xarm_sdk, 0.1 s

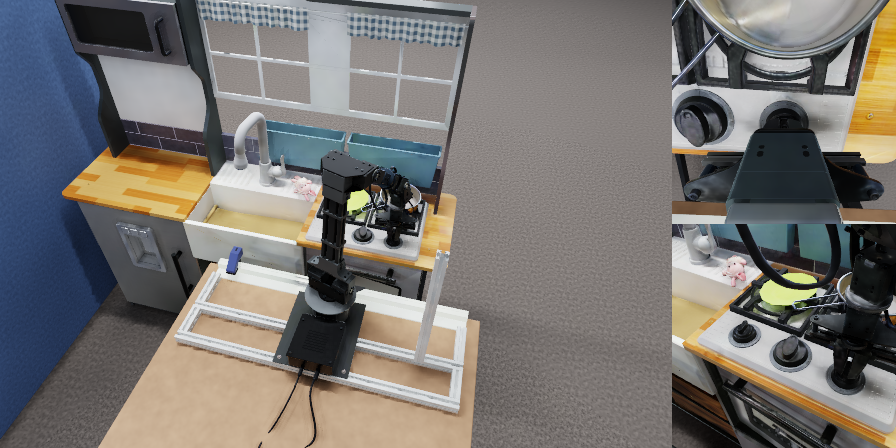R 250 -93 28, 0 -1 -100, 8 -100 1, 8. Camera -605 -182 895, 69 19 -70, 27 -96 0
arm.set_servo_cartesian([250.5, -92.9, 28.4, 179.5, 0.1, 4.4])
arm.set_gripper_position(121)

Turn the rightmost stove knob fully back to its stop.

arm.set_gripper_position(0)
